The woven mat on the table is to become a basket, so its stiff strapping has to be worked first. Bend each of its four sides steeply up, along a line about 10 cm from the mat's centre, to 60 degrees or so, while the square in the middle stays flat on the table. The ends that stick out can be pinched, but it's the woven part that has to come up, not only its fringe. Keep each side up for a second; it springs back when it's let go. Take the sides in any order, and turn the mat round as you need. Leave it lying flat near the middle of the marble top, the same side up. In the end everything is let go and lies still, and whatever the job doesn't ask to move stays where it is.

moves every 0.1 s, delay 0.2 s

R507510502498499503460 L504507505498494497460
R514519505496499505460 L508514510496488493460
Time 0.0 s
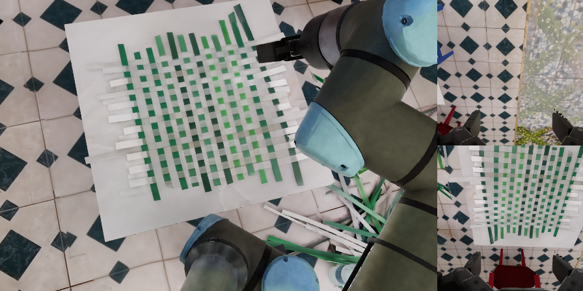C569 R550640347487587547404501472088 L369641291485588545405500469088

R528537510493498510460 L516528518492478487460
R535547512491498513471 L520536523490472484468
R542556514489497516487 L524541528488466481483
R541557514489497516494 L524542529488465481493
R542558515489497517500 L524542529488465480500
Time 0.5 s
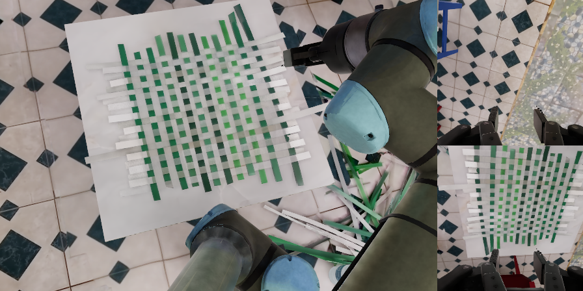C569 R560653350475589538406486470044 L375652298489594532419510442044

R543558515489497517500 L525542529488465480500
R543557515488496517500 L525541529488465480500
R543556515489496516500 L526541530488465481500
R543556515489497516500 L525542530488466481500
R543557514489497516500 L526542530488465480500
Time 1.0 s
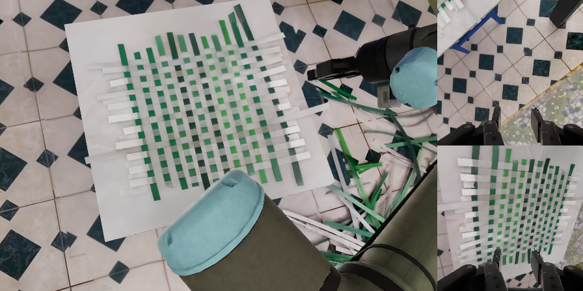C569 R579680357450584520415457470041 L386671311508599512467514407040

R543557514488497516500 L525541530485466481500
R543557514489497516500 L525541530483467482500
R544557515489497516500 L525541530479469483500
R544557515489497516500 L526542529477470483500
R543555514489496516500 L526541530475470483500
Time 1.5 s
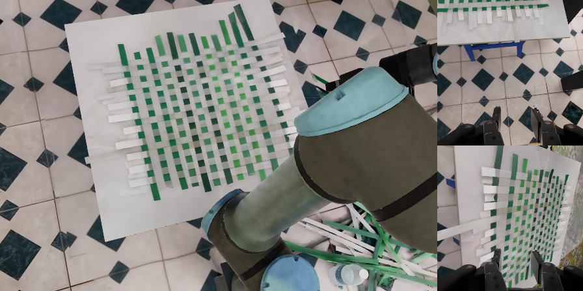C569 R599705364430571503431432476041 L397690324534594500522492403040

R541554513489497516500 L525541529475471483500
R533544511491497512500 L525541530475471483500
R525534509493498509500 L525541530475471483500
R512517504497499505500 L525541530475470483500
R505508502 L525540530475471483500
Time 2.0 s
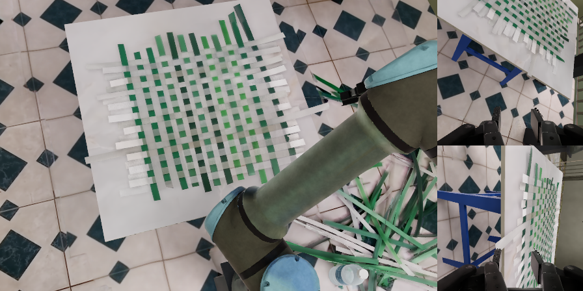C569 R617728370415552489449415486041 L409709338561578488554448433040

L524540530476472484500
L523539530476472484500
L519531524481477487500
L515525518485483490500
L507513509492492495500
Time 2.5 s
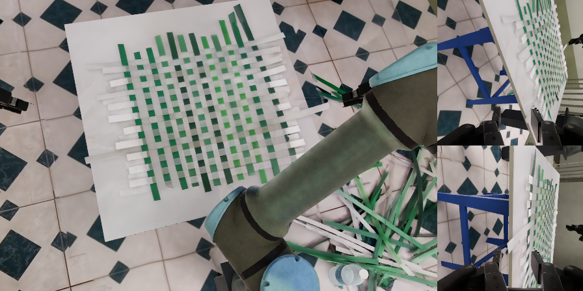C569 R619731371414549488452413487041 L420727351583556496555418486040

L503506503496497498500
hold
hold
hold
R499502500499500504500
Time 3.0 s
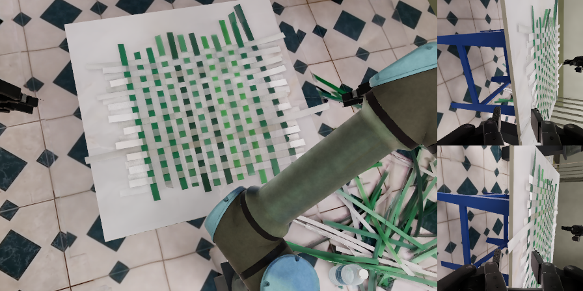C569 R619732371414549488452413487041 L423732354587550500550413500040

R498504500498500508500
R496509500496500515500
R495512500494500520500
R493514500494500522500
R492513500495500521500
R487509498497500514500
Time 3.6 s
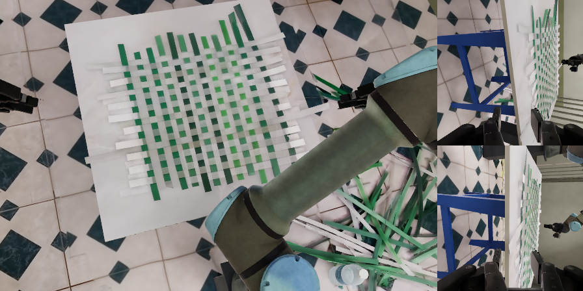C569 R617735371406530486471405492041 L423731354587550500550413500040

R483506496497500510500
R479502494498500505500
R479501495499500504500
R482501495
R487499497500499502500
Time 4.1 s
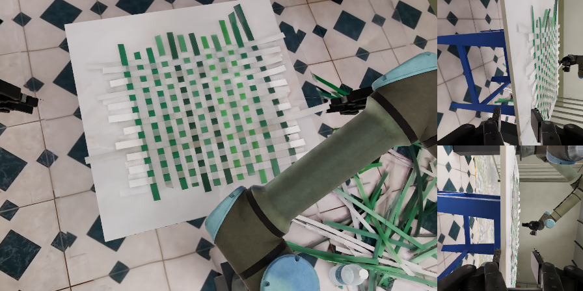C569 R611738369402511485489401497041 L423731354587550500550413500040

R493499498500500501460
R497499500500500501460
R499500500500500500462
R501499500500500499479
R500499500500500500495
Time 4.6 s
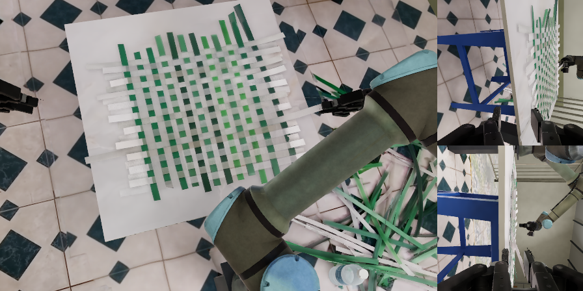C569 R606738368401508485492400498014 L423731354587550500550413500040

hold
hold
hold
hold
hold
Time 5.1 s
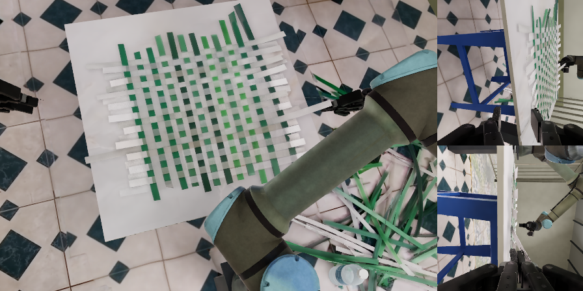C569 R606738368402509485492400497003 L423731354587550500550413500040

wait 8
R495497496500500496498
R490493493501501493498
R478485484503504488498
R470481478504507485498
R459481470503509485498
R454485468502510488498
